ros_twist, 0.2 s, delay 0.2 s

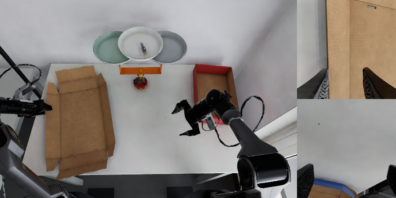R 293 -150 110, -3 50 -87, -93 -33 -15, 93. L 363 443 62, 32 -43 -85, 21 -84 50, 44. Camera -3 1 850, 48 -3 -87, 1 -100 3

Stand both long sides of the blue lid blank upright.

right_twist: {linear: {x: 0.000, y: 0.000, z: 0.000}, angular: {x: 0.00, y: 0.00, z: 0.00}}
right_gripper: {position: 0.094}
left_twist: {linear: {x: 0.000, y: 0.000, z: 0.000}, angular: {x: 0.02, y: -0.02, z: 0.00}}
left_gripper: {position: 0.045}
